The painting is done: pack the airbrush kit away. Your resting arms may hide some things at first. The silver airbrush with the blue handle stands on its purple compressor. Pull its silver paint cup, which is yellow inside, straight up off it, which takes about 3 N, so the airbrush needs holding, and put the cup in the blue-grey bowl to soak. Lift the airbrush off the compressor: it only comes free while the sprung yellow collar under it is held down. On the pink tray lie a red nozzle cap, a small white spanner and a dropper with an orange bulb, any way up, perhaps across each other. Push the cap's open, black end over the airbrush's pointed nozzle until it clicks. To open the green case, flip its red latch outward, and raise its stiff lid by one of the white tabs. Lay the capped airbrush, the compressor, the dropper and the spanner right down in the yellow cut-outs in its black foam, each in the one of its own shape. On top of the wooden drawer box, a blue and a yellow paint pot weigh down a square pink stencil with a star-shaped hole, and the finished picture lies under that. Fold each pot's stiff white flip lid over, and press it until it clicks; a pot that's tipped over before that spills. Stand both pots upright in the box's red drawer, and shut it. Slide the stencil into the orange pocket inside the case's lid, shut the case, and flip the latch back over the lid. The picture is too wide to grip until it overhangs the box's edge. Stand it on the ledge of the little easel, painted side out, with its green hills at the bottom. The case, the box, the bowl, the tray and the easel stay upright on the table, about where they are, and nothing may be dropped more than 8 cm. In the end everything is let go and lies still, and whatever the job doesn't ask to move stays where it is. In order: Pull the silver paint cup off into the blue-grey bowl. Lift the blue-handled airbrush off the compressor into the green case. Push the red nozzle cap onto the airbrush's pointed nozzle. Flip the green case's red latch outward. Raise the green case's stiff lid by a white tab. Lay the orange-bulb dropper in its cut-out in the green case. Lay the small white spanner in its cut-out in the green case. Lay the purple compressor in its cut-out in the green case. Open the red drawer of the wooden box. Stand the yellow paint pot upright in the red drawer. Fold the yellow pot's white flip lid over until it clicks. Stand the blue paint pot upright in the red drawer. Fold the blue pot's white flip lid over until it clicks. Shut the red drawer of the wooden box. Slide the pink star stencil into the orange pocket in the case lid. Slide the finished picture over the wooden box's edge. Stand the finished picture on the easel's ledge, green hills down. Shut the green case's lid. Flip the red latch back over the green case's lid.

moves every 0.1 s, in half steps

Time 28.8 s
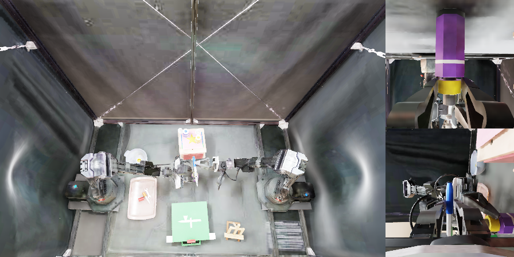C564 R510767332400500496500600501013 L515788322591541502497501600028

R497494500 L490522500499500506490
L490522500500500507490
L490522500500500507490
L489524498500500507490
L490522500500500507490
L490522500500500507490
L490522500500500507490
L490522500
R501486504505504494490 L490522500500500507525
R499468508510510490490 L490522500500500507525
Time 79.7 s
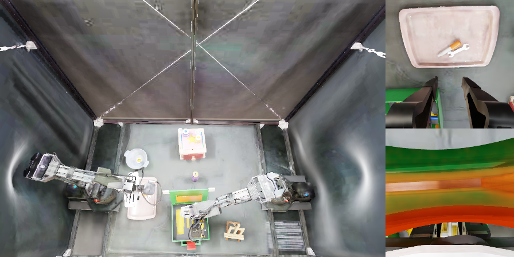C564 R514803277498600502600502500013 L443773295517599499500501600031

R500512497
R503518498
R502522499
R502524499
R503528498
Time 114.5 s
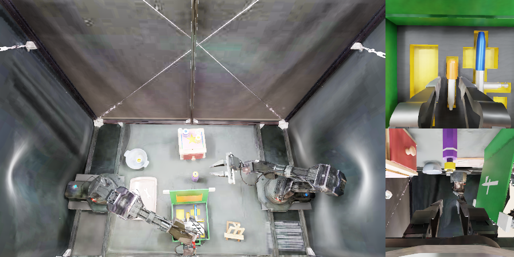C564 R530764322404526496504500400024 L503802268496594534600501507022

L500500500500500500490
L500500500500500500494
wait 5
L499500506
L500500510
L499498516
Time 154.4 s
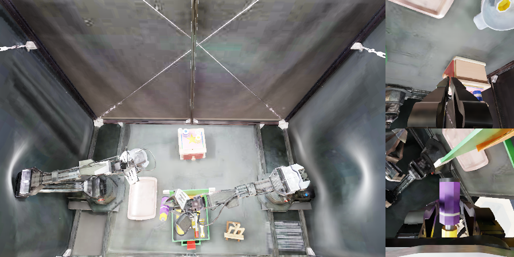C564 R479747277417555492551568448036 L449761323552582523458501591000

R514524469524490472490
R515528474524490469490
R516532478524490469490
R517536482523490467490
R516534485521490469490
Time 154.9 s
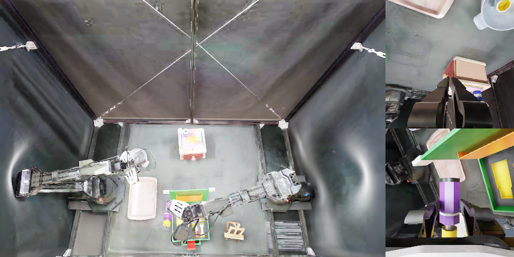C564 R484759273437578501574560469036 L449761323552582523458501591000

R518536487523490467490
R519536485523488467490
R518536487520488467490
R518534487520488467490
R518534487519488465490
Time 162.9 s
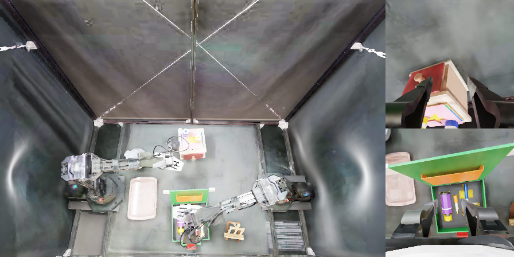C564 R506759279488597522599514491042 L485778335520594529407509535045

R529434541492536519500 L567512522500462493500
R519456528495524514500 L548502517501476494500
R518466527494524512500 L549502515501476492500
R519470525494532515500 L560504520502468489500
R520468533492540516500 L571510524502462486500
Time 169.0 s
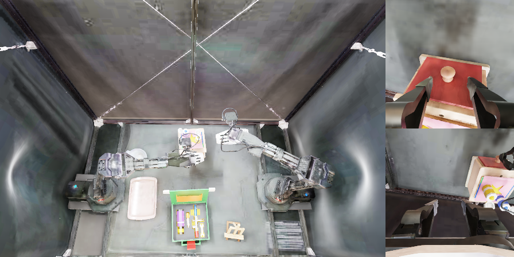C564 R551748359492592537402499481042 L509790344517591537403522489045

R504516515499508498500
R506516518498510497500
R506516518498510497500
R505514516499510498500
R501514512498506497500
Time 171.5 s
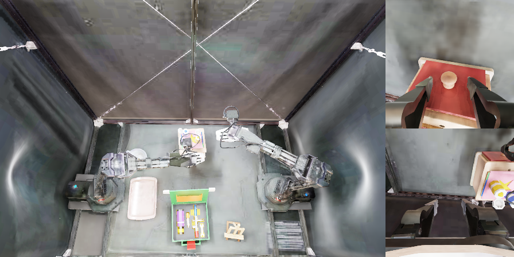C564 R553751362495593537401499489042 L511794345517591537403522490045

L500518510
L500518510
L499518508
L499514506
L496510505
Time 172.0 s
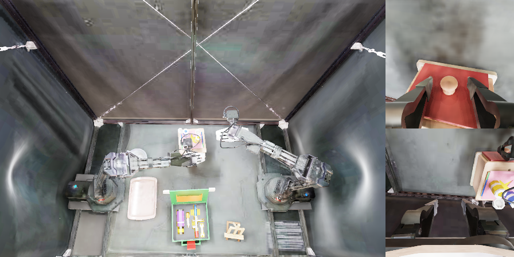C564 R553751362495593537401499489042 L511797346517591537403522490045

L497506502
L495504504
L495504504
L497504502
L497504502
L497502502
L497502500
hold
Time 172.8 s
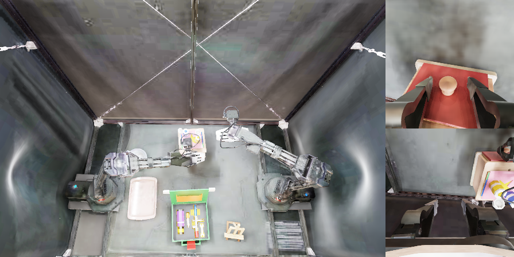C564 R553751362495593537401499489042 L511797347517591537403522489045

hold
hold
hold
L500500500500500500460
L500500500498500501460
L500500500500500500468
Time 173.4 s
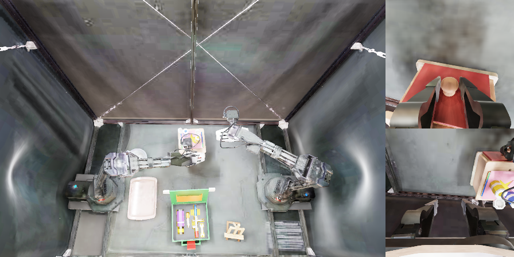C564 R553751362495593537401499489042 L511797347517591537403522489023

L500500500498500501478
L499500498498500501477
L500500500500500500477
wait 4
L501500479
L503500455
L508500434
L508500421
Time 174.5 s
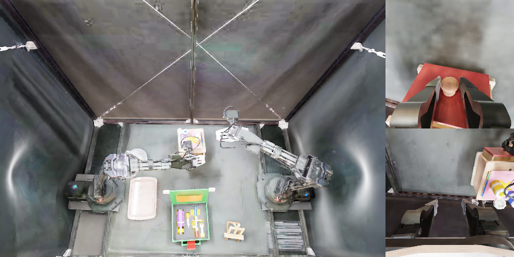C564 R553751362495593537401499489042 L511797341516591538403522488023

L507500440
L506498445
L504498449
L506498445
L505498456
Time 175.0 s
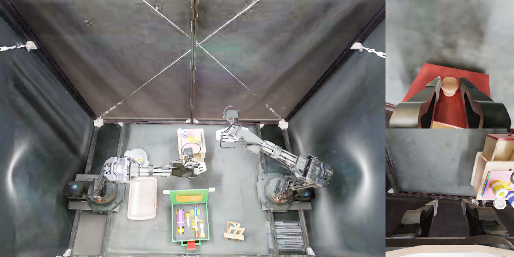C564 R553751362495593537401499489042 L512797333516591538403522487023

L504500462
L503500468
L503500465
L505500466
L505500466
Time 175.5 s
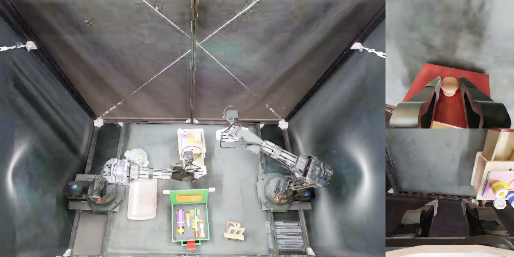C564 R553751362495593537401499489042 L513797328516591537403522488023

L505500466
L505500471
L505500476
L503500480
L504500485
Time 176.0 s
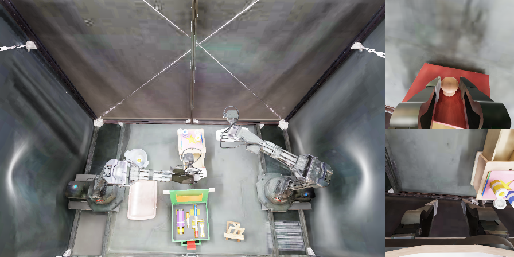C564 R553751362495593537401499489042 L513797326516591537403522488023

L504500485
L504500485
L504500485
L503502488
L502500493
hold
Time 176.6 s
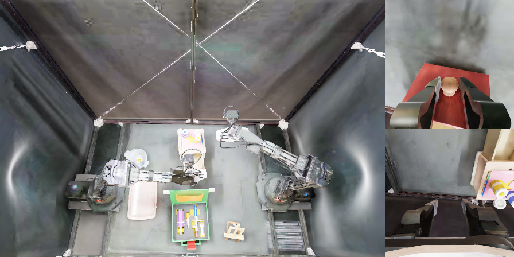C564 R553751362495593537401499489042 L513797324516591537403522488023

hold
R500500500500500500512 L502500499500502500521
R500500500500500500512 L502500499500502500521
R500500500500500500507 L500500500500502500518
L498500504
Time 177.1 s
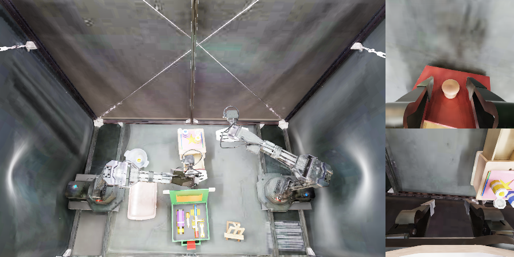C564 R553751362495593537401499489053 L514797323517591537403522490043

L496500508
L499498506
L498498504
L499498506
L499498506
L494470495498498501500
L488442484496498501500
L491444484
L490436490484500495500
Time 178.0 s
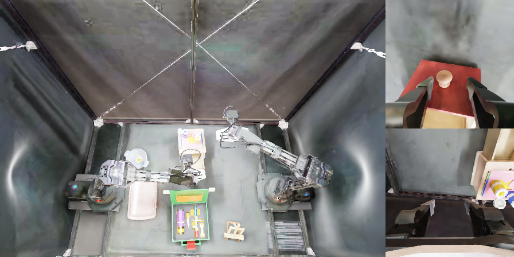C564 R553751362495593537401499489053 L510792322514593535402519489043

L485430496471502492500
L476428508462500489500
L469440521458496487500
L466450521456496485500
L468450517457496483500
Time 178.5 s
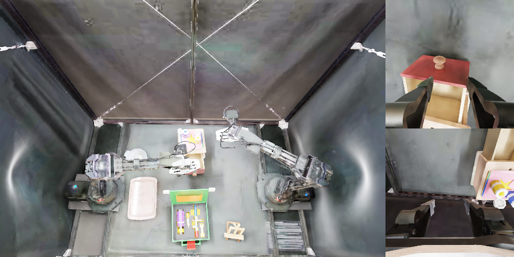C564 R553751362495593537401499489053 L504780324521597507404522485043

R470506500 L471452515461496479500
R440512500500500497500 L474454515465496477500
R442516499 L481466512474496482500
R435518494 L484470509477496483500
R428518497499500498500 L483474508478496481500
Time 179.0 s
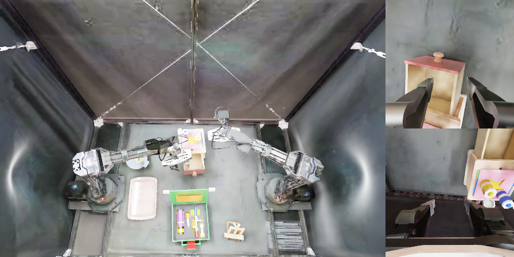C564 R542753363496593537401500489053 L498773327534593486407530479043

R419520496 L480472510478494481500
R441514495 L487476510484494485500
R441514495 L488476511485494484500
R432514499 L484478509484494482500
R420518498501504502500 L481476515481492479500
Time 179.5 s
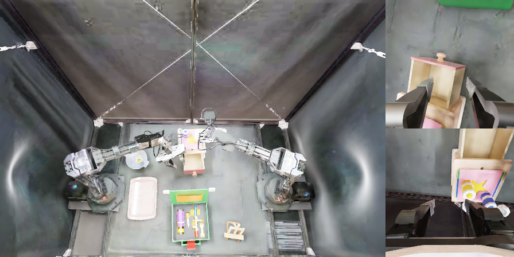C564 R527757364496593536401501488053 L494768329545586476412539473043

R441514495 L487482512485492484500
R453526501 L484478515483488478500
R456540511501502504500 L476472518478486471500
R467532510 L469468526479480466500
R484512502 L466468531478476464500
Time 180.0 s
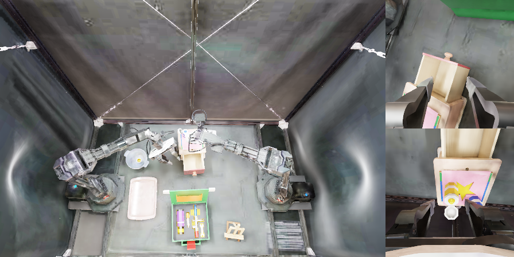C564 R517764365496593537401500489053 L487763333563572470423551461043

R494498499 L466472528482474463500
R499496498 L465476529485474464500
L465478529488472464500
L467480530487470467500
L479488521490478477500
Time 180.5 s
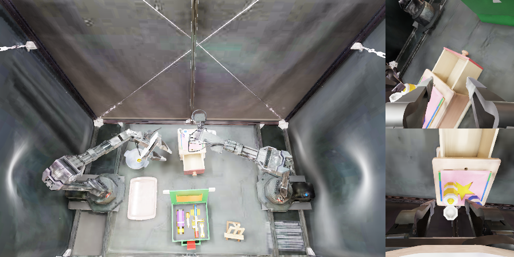C564 R517764365495593537401499489053 L479758339583551479446565445043

R499496498 L482490519494480482500
L483492518495482484500
L485492519497482482500
R499496498 L486494518496484485500
L492496513496488491500
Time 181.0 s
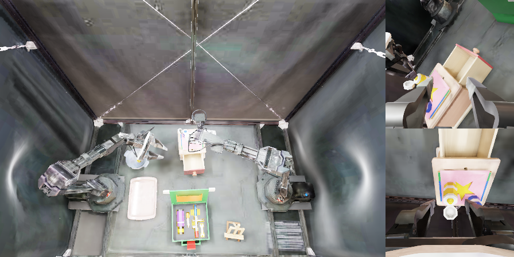C564 R517764365495593537401499490053 L475756341590542487459570441043

L492498513497488492500
L492496513497488490500
L489498516497486490500
L489498516497486490500
L495500514497490492500
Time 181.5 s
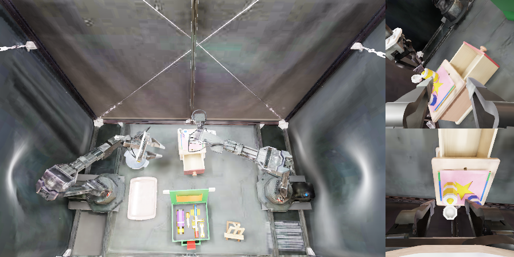C564 R517763365495593537401499490053 L473755343593535495469573438043

L499502508495496496500
L500502507
L500504507
L503504508
L505504506
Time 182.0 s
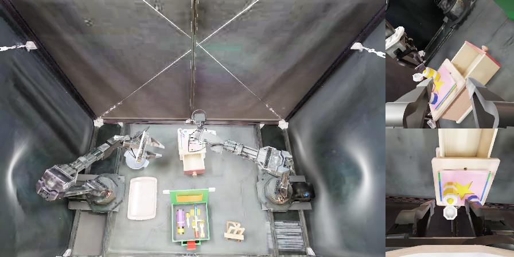C564 R517763365495593537401499490053 L472755343594534495470572438043

L504504505
L502500503
hold
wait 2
R499512506
R498528511
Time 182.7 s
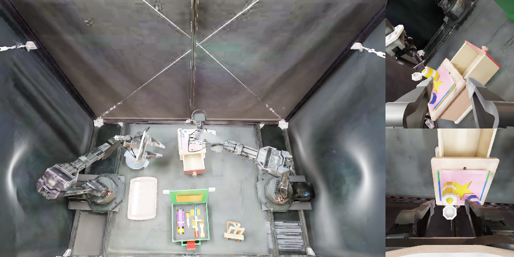C564 R516763365494593537401498489053 L473756344594534495471571436043

R500528510
R506536511
R508542514498504494500
R509546516498504494500
R511544514498504494500
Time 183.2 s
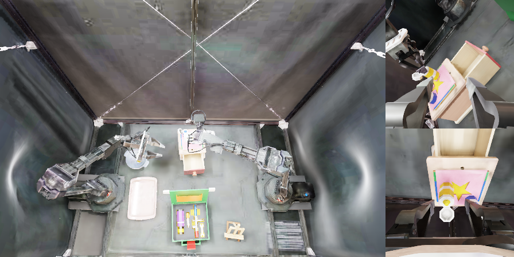C564 R515766366492592538401496489053 L473755344594534495471571436043

R510542513498502494500
R511542514498502494500
R509544516497502492500
R509544516497502492500
R511542514498502494500
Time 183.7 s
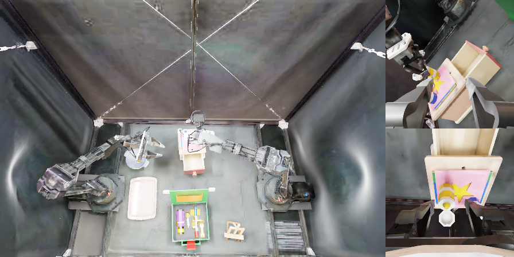C564 R515769367492592538401496489053 L473755344594534495471571436043

R510536510498502494500
R510532507498502494500
R510530507497502492500
R510528507498502494500
R512528509497504492500
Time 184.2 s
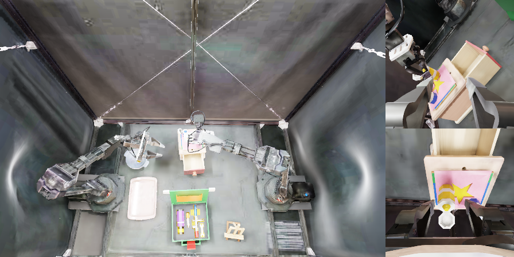C564 R515771368492592538401497489053 L473755344594534496471571436043

R510526507498502494500
R510522507498502494500
R506512505
R502506503
R502502499
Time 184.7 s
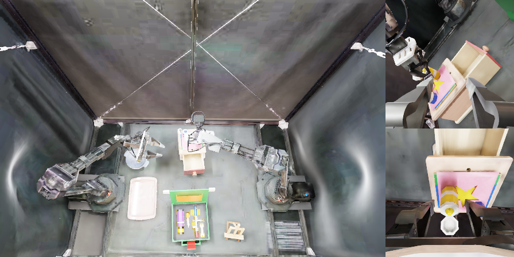C564 R516773369495593537401499490053 L473755344594534496471571436043

hold
hold
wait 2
R500500500500500500460
R500500500500500500460
R500500500500500500460
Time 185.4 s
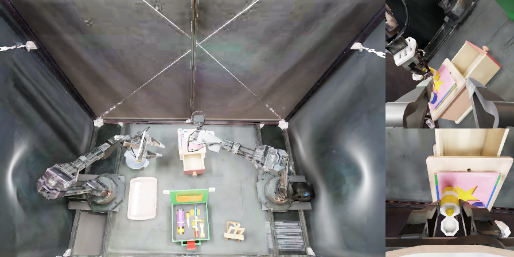C564 R516774369495593537401499490031 L473755344594534496471571436043

R500500500500500500470
R500500500500500500470
R500500500500500500471
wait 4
R499478498500498500490 L530504500502500499460
R499458496500496500490 L559506498500500500460
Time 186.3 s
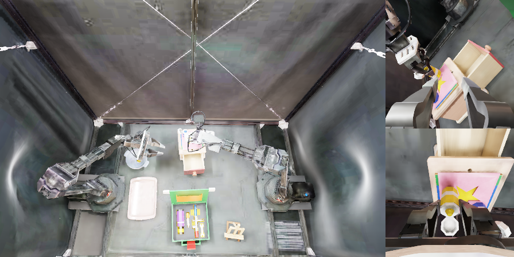C564 R517773368497593537401501489031 L475755345594534497472571436020

R496458498 L554508492501504502470
R488462491498484504490 L559508488501504502490
R485464484495472504490 L566510495
R483464478494464505490 L551510491
R482466476495462506490 L527506489
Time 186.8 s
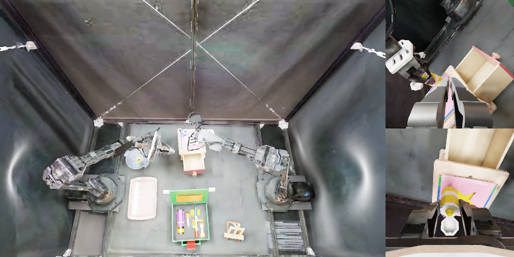C564 R516771365494595532404503472031 L487757344594534496471571436000

R482470476495460506490 L508504497
R484476472496458505490 L505502496
R487480470496458505490 L504504495
R486480468496458505490 L502502496
R486480468495458506490 L502502496
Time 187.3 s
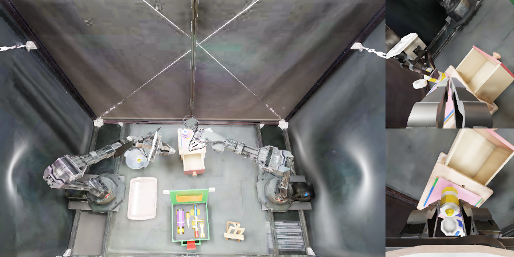C564 R514770360485596524418502442031 L487757344594534496471572436000

R485480466498458507490 L502502496
R485480466498458507490
R485480466499458508490
R484480462497456510490
R483480461498456511490
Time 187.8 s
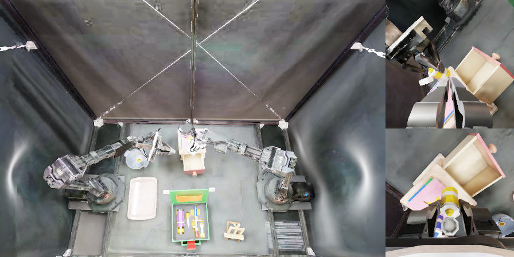C564 R512769355477596516442500419031 L487757344594534496471572437000

R483480461500456510490
R483480461500456510490
R483482461500456510490
R484482462501460512490
R486482468500474510490
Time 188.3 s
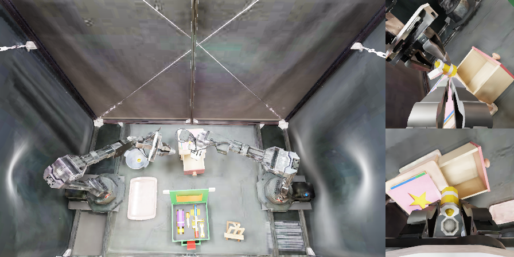C564 R511769349471595508470499405031 L487757344594534496471572437000

R487480472500478510490
R487482472500476510490
R485480471501474512490
R486482475500480510490
R488482474500480510490
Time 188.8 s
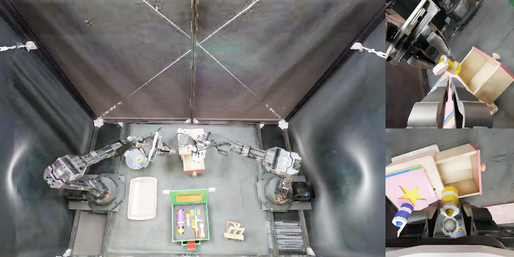C564 R509769346467594504485499401031 L487757344594534496471572437000

R487480472500478510490
R489482476502482509490
R490482480500490507490
R491484484499496506490
R492484489499498506490
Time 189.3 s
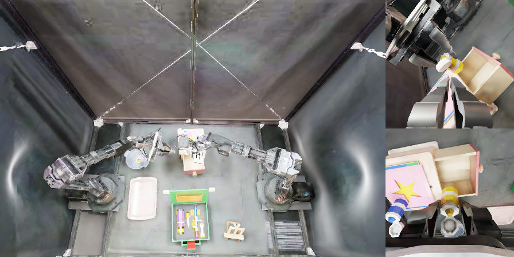C564 R509769344465594502493500400031 L487757344594534496471572437000

R492484489499498506490
R492484489499498506490
R493484490499498506490
R495488494
R498492497
R497496500
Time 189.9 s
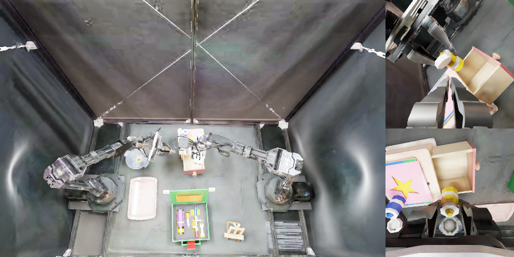C564 R508767343463593501494499400031 L487757344594534496471572437000

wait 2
L520498500500498500500
L540498503
L553496497
L552496496
L549494498
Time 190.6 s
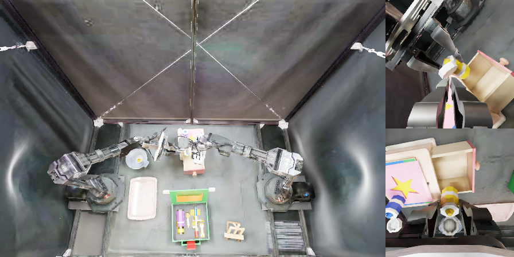C564 R508767343463593501495499400031 L496757344594535497471572436000

L546492498
L544488499
L543486497
L542500496
L540504493
